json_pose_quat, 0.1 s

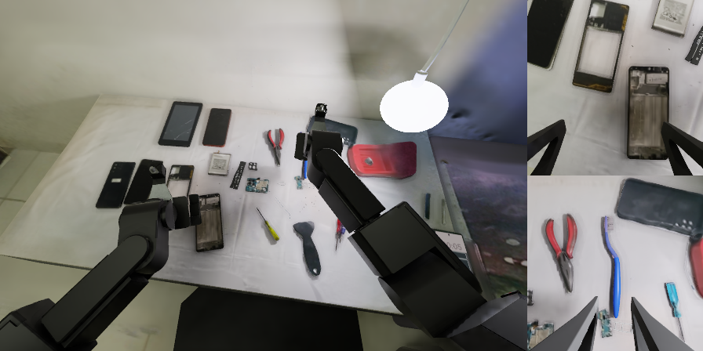R 618 -112 106, 54 -5 -84, -11 -99 -1, 32. L 428 236 107, 44 9 -89, 17 -98 -1, 92. Base. Camera 218 23 644, 50 0 -86, 1 -100 1
{"right": {"position": [0.618, -0.112, 0.106], "rotation": [0.011, 0.958, -0.053, 0.282], "gripper": 0.032}, "left": {"position": [0.428, 0.236, 0.107], "rotation": [0.026, -0.969, -0.083, -0.230], "gripper": 0.092}, "base": [0.000, 0.000, 0.000]}

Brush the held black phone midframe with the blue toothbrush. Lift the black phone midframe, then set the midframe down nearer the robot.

{"right": {"position": [0.618, -0.111, 0.107], "rotation": [0.011, 0.958, -0.052, 0.283], "gripper": 0.034}, "left": {"position": [0.428, 0.235, 0.107], "rotation": [0.025, -0.969, -0.083, -0.230], "gripper": 0.094}, "base": [0.000, 0.000, -0.001]}
